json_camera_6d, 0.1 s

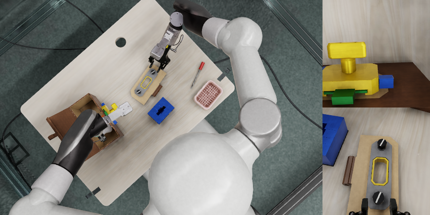R -25 -178 1376, -39 69 61, -85 -52 4, 32. L -262 103 1317, -11 15 98, 59 81 -5, 51. Camera 1421, 0 -6 -100
{"right": {"position": [-0.025, -0.178, 1.376], "rotation": [-0.342, 0.504, -0.793, -0.853, -0.520, 0.038], "gripper": 0.032}, "left": {"position": [-0.262, 0.103, 1.317], "rotation": [0.800, -0.574, 0.176, 0.590, 0.806, -0.055], "gripper": 0.051}}

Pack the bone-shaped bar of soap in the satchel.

{"right": {"position": [-0.025, -0.178, 1.376], "rotation": [-0.342, 0.505, -0.793, -0.854, -0.519, 0.038], "gripper": 0.032}, "left": {"position": [-0.260, 0.105, 1.329], "rotation": [0.801, -0.573, 0.175, 0.589, 0.806, -0.059], "gripper": 0.010}}
